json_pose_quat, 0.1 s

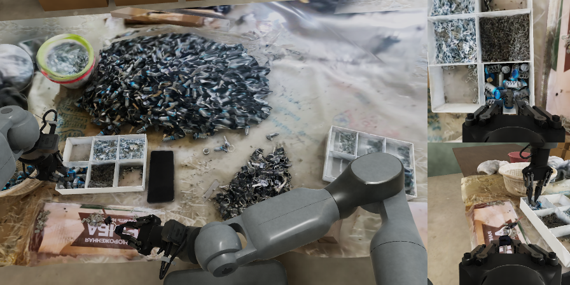R 322 279 110, 30 79 -53, 94 -35 0, 21. L 511 470 45, 0 0 -100, -100 9 0, 22. Camera 127 61 931, 46 -5 -89, -11 -99 0
{"right": {"position": [0.322, 0.279, 0.110], "rotation": [0.275, -0.719, -0.497, -0.399], "gripper": 0.021}, "left": {"position": [0.511, 0.470, 0.045], "rotation": [0.001, -0.674, 0.739, 0.000], "gripper": 0.022}}

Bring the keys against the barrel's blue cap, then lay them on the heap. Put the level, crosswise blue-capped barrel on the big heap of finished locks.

{"right": {"position": [0.322, 0.279, 0.109], "gripper": 0.000}, "left": {"position": [0.511, 0.470, 0.040], "rotation": [0.000, -0.675, 0.738, 0.000], "gripper": 0.021}}
